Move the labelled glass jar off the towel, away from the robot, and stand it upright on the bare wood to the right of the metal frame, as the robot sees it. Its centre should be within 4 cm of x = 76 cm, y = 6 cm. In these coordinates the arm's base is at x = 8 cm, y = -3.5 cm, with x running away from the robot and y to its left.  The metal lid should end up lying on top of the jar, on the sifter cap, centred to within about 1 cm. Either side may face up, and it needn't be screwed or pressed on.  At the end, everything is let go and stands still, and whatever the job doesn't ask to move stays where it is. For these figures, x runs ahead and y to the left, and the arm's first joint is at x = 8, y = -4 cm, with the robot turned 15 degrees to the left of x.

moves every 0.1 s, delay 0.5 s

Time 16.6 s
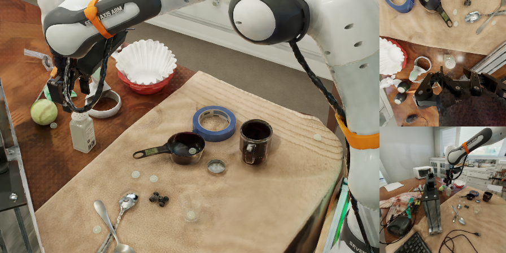C544 R433742518500600500455500411067e533637464

R498501501
R498501501
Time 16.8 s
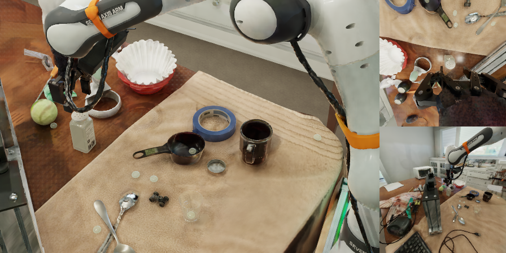C544 R433742518500600500455500411067e533637464

R498501501
R498501501
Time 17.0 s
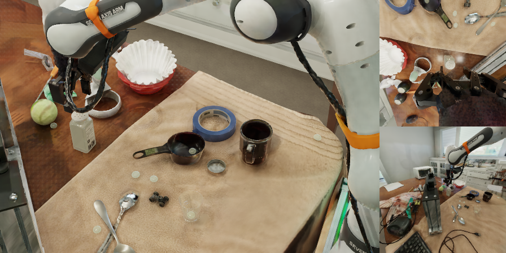C544 R434742518500600500455500411067e533637464

R500501501e500500501
R507503502500498500500e503497500
R517506502500496500500e509491498
R531510502500493500500e515484495
R545512501501490500500e523476492
R559513498501489500500e530470488
R572514494501487500500e537465484
R583514489501486500500e542462479
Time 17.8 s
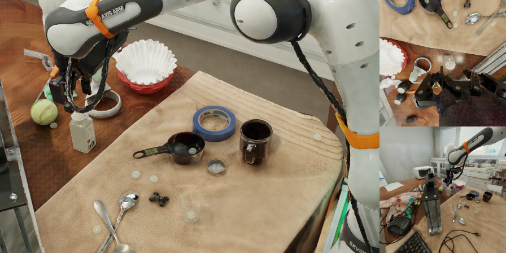C544 R434743518501600500456500410067e534637464

R591515484501486501500e546461476
R596515478501486501500e549462472
